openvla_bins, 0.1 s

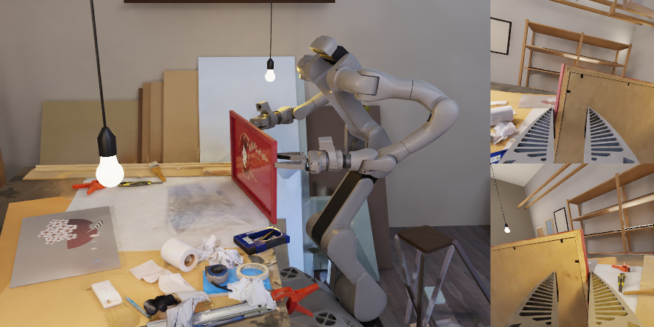R -34 -167 2188, -73 25 -63, -67 -9 74, 57. L 127 -12 1769, -100 0 6, 5 -51 86, 56. Camera 855, 0 -94 -34

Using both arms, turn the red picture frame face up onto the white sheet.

131 128 129 128 128 127 116 131 128 129 128 127 129 116
